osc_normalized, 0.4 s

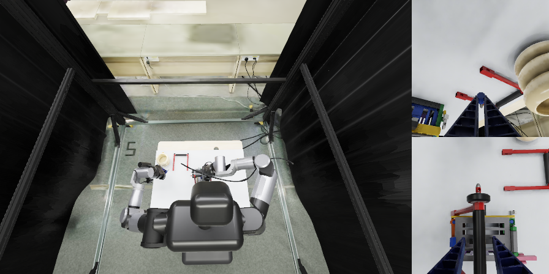R 295 24 203, 1 50 -87, 100 0 1, 37. L 348 307 106, 21 -29 -93, 82 58 0, 9. Camera 40 -1 1440, 42 -1 -91, -2 -100 1

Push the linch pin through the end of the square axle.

[-0.003, 0.003, 0.000, 0.000, 0.000, 0.000, 0.29, -0.024, -0.144, 0.081, -0.027, -0.160, -0.432, 1.00]
